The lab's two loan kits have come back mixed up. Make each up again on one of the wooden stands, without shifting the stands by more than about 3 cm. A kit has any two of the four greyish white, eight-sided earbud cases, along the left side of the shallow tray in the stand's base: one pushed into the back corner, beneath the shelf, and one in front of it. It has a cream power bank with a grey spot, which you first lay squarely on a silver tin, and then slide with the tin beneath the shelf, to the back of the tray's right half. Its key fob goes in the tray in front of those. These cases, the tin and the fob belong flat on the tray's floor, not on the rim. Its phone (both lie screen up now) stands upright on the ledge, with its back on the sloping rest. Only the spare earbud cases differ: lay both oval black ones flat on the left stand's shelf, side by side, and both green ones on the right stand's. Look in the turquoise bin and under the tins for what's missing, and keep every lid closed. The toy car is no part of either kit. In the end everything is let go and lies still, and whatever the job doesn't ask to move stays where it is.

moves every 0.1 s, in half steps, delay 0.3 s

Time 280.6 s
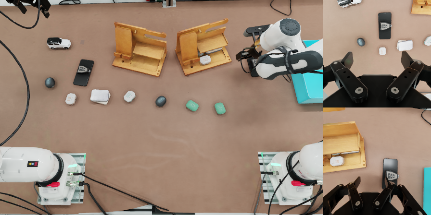C572 R604741388495597525599501514083e632600291 L376660389494600496597504478088e375594271

R538552516489502500500
R510548515492500501500
R497538516494498502500
R494526517496496501500
R494516519
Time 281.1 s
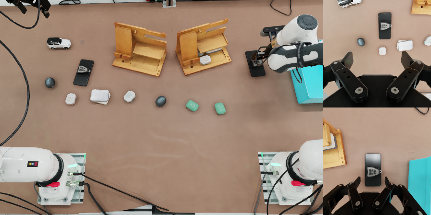C572 R623746387499598518600499508083e637601293 L376660389494600496597504478088e375594271

R496512519
R496512517
R497514514
R497512510
R498510505
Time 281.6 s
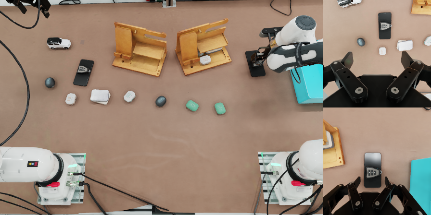C572 R623748388499599517600500508083e638603295 L376660389494600496597504478088e375594271

hold
hold
R502494495
R502494495
R502494495
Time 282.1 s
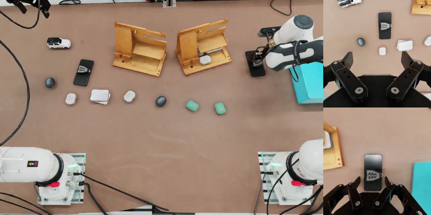C572 R622751390498599516600500509083e638605299 L376660389494600496597504478088e375594271

R505494496
R505494496
R505494496
R503494497
R500494496
R500494496
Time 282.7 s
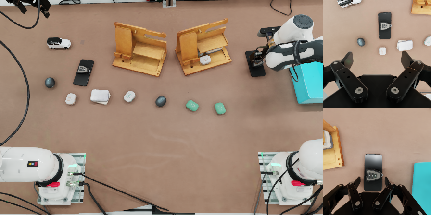C572 R622751390498599516600500509083e638605299 L376660389494600496597504478088e375594271

R500494496
R500494496
R500496496
R500500496
R500500496
hold
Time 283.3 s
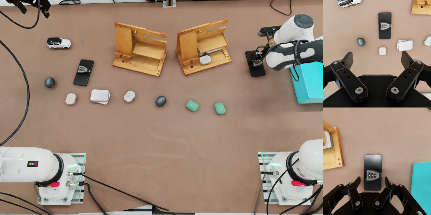C572 R622750390498599516600500510083e638604298 L376660389494600496597504478088e375594271

hold
hold
hold
hold
R499514503
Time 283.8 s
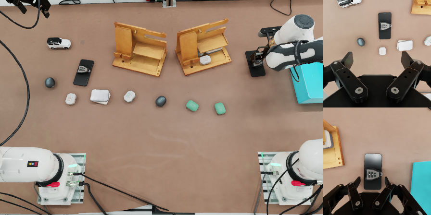C572 R622750389499599515600500510083e638604298 L376660389494600496597504478088e375594271

R498526505
R498540507
R498552511
R496558517
R494562519
R493552520
R491540521
R491528523
